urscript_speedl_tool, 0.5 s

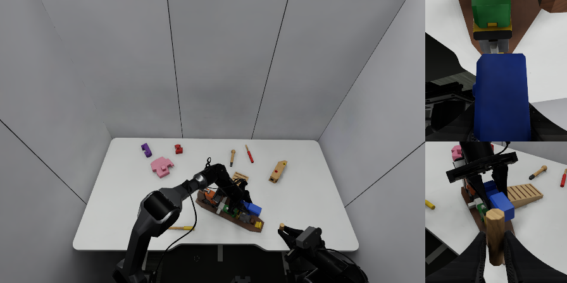R 257 753 234, -55 44 71, 79 1 61, 13. L 161 846 355, 62 72 -29, 46 -3 89, 30. Camera 970, 2 77 63, 100 -2 0

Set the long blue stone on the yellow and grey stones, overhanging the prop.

speedl(in_tool([0.000, 0.000, 0.000, 0.00, 0.00, 0.00]), a=5) # right
rq_move(255) # right
speedl(in_tool([0.018, -0.001, 0.021, 0.00, -0.01, -0.01]), a=5) # left
rq_move(255) # left
